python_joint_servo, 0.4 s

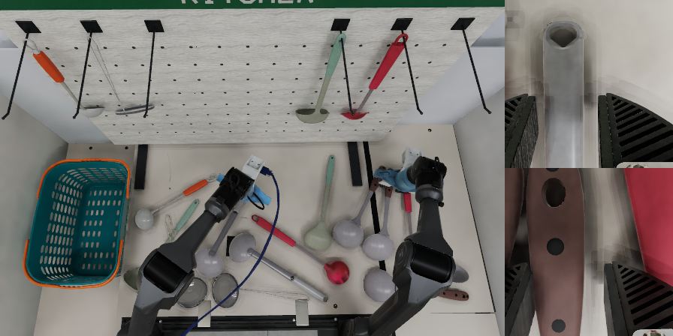R joints -23 121 -95 1 61 -3, 417 -456 19, 11 -5 -99, -34 -94 1, 34. L joints -37 126 -106 2 64 -8, 403 5 29, 16 -8 -98, -48 -88 0, 30. Camera 148 4 1021, 32 -2 -95, -2 -100 1
right.servo_j([-0.395, 2.118, -1.655, 0.016, 1.058, -0.051])
right.gripper.move(0.034)
left.servo_j([-0.651, 2.204, -1.850, 0.028, 1.111, -0.139])
left.gripper.move(0.030)

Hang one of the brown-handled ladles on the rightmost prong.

right.servo_j([-0.386, 2.165, -1.730, 0.017, 1.114, -0.050])
left.servo_j([-0.653, 2.209, -1.828, 0.037, 1.081, -0.139])
left.gripper.move(0.029)
